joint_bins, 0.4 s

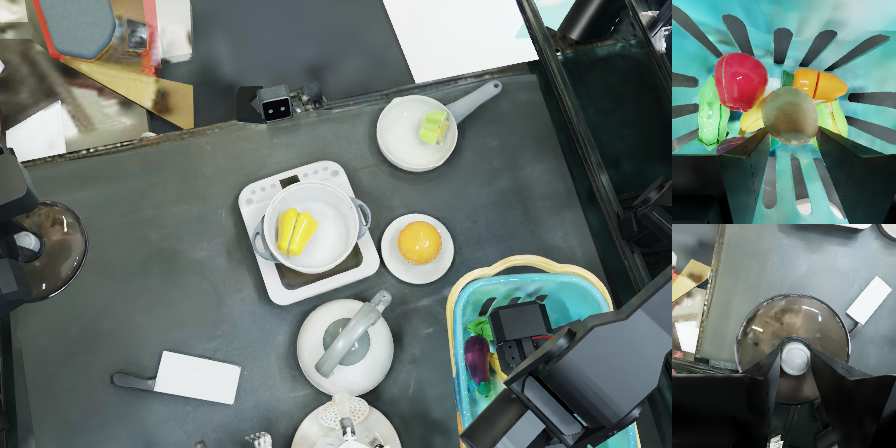R joints 36 69 69 -80 7 33, -139 -299 188, -4 22 -98, 97 22 1, 23. L joints 40 102 74 -65 -8 -146, 161 198 73, 10 11 -99, 99 -12 8, 39. Camera 119 -29 781, -30 9 -95, 27 96 1

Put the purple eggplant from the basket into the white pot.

128 128 128 128 128 128 50 127 133 132 119 124 127 103
